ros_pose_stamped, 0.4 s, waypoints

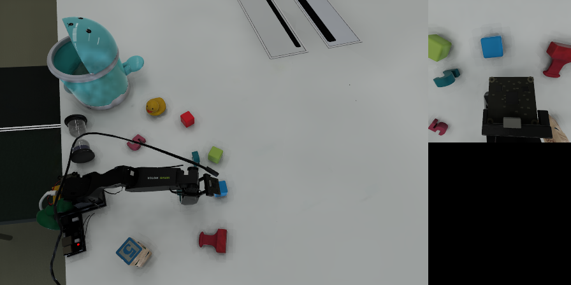R 174 -56 38, -10 4 -99, -24 -97 -1, 23. Camera 148 -200 523, 21 43 -88, 94 -34 6
pose: {position: {x: 0.1740, y: -0.0562, z: 0.0380}, orientation: {x: -0.991, y: 0.121, z: 0.054, w: 0.012}}
gripper: {position: 0.0231}

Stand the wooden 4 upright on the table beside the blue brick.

pose: {position: {x: 0.1760, y: -0.0556, z: 0.0386}, orientation: {x: -0.992, y: 0.126, z: 0.017, w: 0.004}}
gripper: {position: 0.0000}
